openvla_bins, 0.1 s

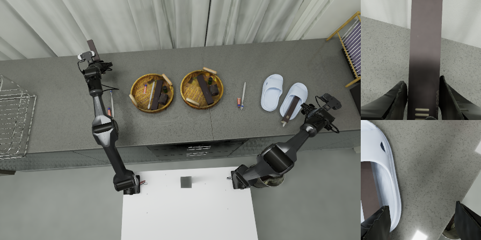R 634 -22 927, 45 -7 89, 63 73 -26, 60. L -443 -301 1063, -23 -46 86, 94 -33 8, 27. Camera 1017, -3 -33 -94

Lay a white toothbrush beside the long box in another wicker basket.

105 110 142 124 120 114 152 128 128 128 128 128 128 64
